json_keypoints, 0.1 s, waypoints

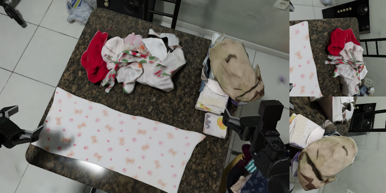R 492 -226 219, 72 27 -64, 36 -93 2, 107. L 256 413 202, 76 -24 -60, -28 -96 3, 107. Camera 219 14 959, 27 9 -96, 32 -95 0
{"right": {"points": [405.9, -258.6, 295.9, 469.4, -167.3, 218.2, 515.6, -285.1, 220.6]}, "left": {"points": [164.6, 441.4, 274.2, 238.1, 351.9, 203.6, 273.7, 473.3, 200.2]}}

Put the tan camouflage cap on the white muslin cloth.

{"right": {"points": [493.6, -268.7, 304.1, 530.5, -169.9, 218.7, 600.0, -275.7, 220.1]}, "left": {"points": [168.7, 489.3, 294.0, 243.2, 400.8, 223.2, 277.9, 522.5, 220.7]}}
